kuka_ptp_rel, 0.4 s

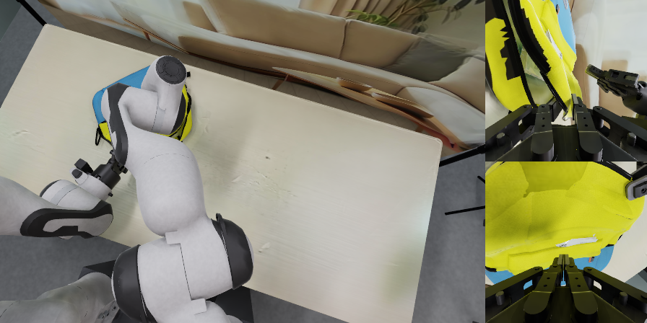R joints 22 42 13 -87 24 142 102, 631 233 131, 3 48 -88, -72 62 31, 1. L joints 18 12 -5 -161 -153 113 43, 486 240 99, 94 -21 -27, 26 -7 96, 15. Camera 324 -178 1003, 23 7 -97, 28 -96 0

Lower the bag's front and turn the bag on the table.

R: PTP_REL {A1 0.17, A2 3.28, A3 0.16, A4 1.37, A5 0.06, A6 1.78, A7 -0.88}
R: GRIP(0.2)
L: PTP_REL {A1 -0.23, A2 -1.47, A3 -0.93, A4 -0.02, A5 -0.99, A6 1.42, A7 -0.48}
L: GRIP(0.0)
